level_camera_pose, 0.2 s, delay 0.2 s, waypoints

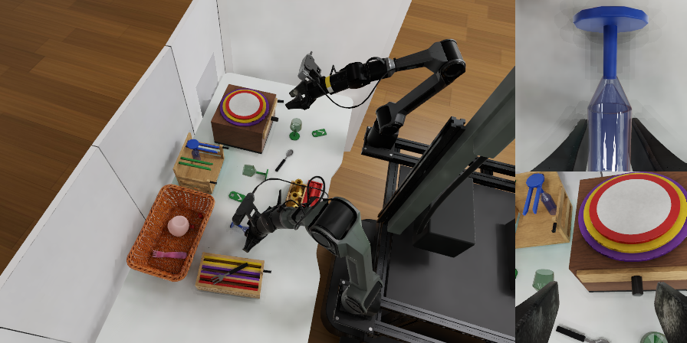R 112 857 803, -78 61 9, 25 19 95, 64. L -18 1087 419, -28 95 16, 50 0 87, 27. Camera 1107, 0 85 52, 100 0 0
R528714451422561509525519595064 L496772355472595516550500587027

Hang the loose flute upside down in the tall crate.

R523718441419559498521532592064 L496765355472595516550500587000
